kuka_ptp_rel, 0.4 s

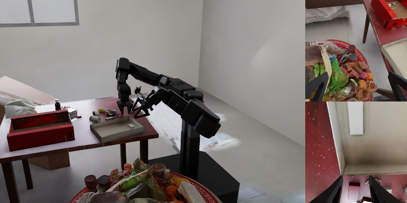R joints -112 36 114 -114 -95 24 72, 453 -122 85, -1 1 -100, 99 13 -1, 43. L joints 94 -72 -66 132 85 50 -69, 511 290 256, 78 -14 -61, -17 -98 0, 99. Torso joints 204. Base. Camera 903 1556 803, -34 -88 -34, -93 36 0

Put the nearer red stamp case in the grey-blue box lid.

R: PTP_REL {A1 -0.02, A2 8.75, A3 2.51, A4 -0.18, A5 3.88, A6 5.81, A7 0.18}
R: GRIP(50.9)
L: GRIP(99.2)
